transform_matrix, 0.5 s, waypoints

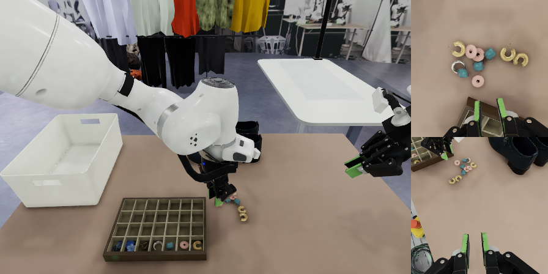R 310 -339 207, 22 53 -82, 92 -38 0, 22. L 351 -23 59, 0 -1 -100, -83 -56 0, 29. Camera -95 4 577, 82 0 -57, 0 -100 0
right matrix: 0.314 0.923 0.223 0.310 0.754 -0.385 0.532 -0.339 0.577 0.001 -0.817 0.207; gripper: 0.022
left matrix: 0.562 -0.827 0.001 0.351 -0.827 -0.562 -0.007 -0.023 0.007 0.003 -1.000 0.059; gripper: 0.029

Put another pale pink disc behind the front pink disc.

right matrix: 0.315 0.922 0.223 0.310 0.754 -0.386 0.531 -0.339 0.576 0.001 -0.817 0.207
left matrix: 0.599 -0.801 -0.007 0.377 -0.801 -0.599 0.002 -0.035 -0.005 0.005 -1.000 0.059; gripper: 0.030
